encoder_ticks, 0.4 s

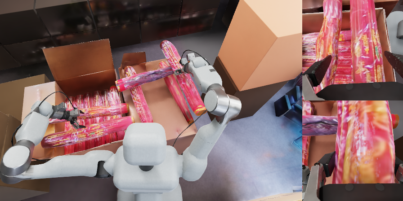R joints 87 73 -142 83 147 -33 -15, 660 -218 1014, 50 17 -85, 32 -95 0, 77. L joints 46 32 8 -99 -60 -8 68, 325 433 907, 17 -46 -87, -96 -29 -3, 100. Camera -170 -32 2023, 51 1 -86, 1 -100 -1
3039,2877,428,2993,3724,1676,1882,77,2567,2411,2138,920,1366,1958,2819,100

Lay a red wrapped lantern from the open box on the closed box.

3039,2877,428,2993,3724,1676,1882,36,2554,2439,2229,959,1355,1869,2842,100
